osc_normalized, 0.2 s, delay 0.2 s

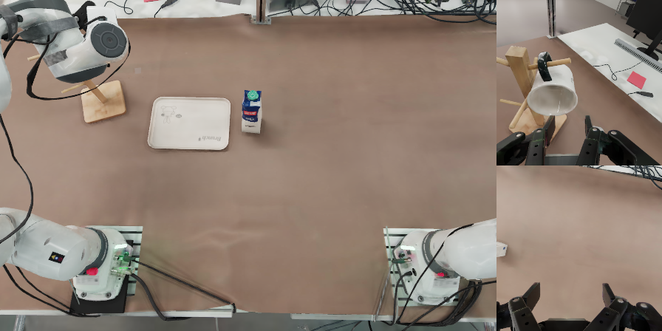R 570 -438 482, 1 5 -100, 19 -98 -5, 85. L 587 491 298, 54 47 -70, 76 -63 16, 44. Camera -52 28 1037, 33 2 -94, 1 -100 -2

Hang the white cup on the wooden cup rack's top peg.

done
